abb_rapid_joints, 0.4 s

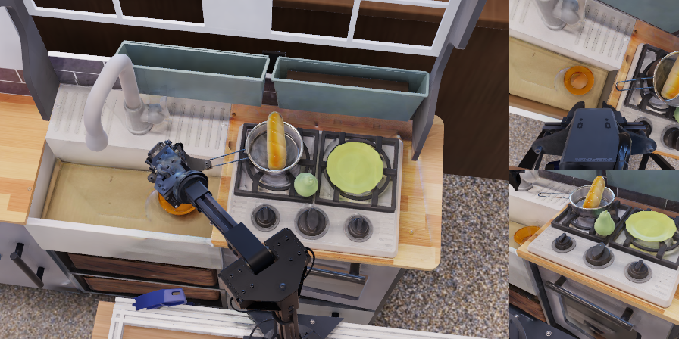R joints 43 7 20 -16 52 31, 270 205 92, 30 -4 -95, 33 -93 14, 25. Camera -210 29 1257, 40 5 -92, 13 -99 0
MoveAbsJ [42.6,7.5,19.8,-15.5,51.8,30.6], vmax, fine, tool0;
g_MoveTo 25.1;

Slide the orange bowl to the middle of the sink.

MoveAbsJ [44.8,20.6,16.7,-18.9,45.0,33.0], vmax, fine, tool0;
g_MoveTo 19.6;
